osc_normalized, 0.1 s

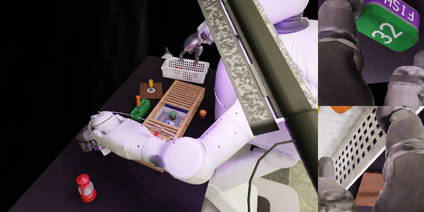R 395 -390 115, -1 -12 -99, -100 9 0, 59, tips -56 -60 202, -53 -131 202, -26 -77 96, -5 -81 91, 14 -87 80. L 569 285 38, 3 -10 -99, 97 25 0, 67, tips -51 57 200, -50 135 199, -22 72 103, -2 75 100, 16 82 88. Camera 82 756 804, 30 -69 -66, -91 -40 1

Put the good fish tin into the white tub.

[0.000, 0.000, 0.000, 0.000, 0.000, 0.000, -0.30, 0.000, 0.000, 0.000, 0.000, 0.000, 0.000, 0.000, 0.000, 0.000, 0.000, 0.000, 0.000, 0.000, 0.000, 0.000, 0.001, -0.003, -0.003, 0.000, 0.000, 0.000, -0.48, 0.000, 0.000, 0.000, 0.000, 0.000, 0.000, 0.000, 0.000, 0.000, 0.000, 0.000, 0.000, 0.000, 0.000, 0.000]
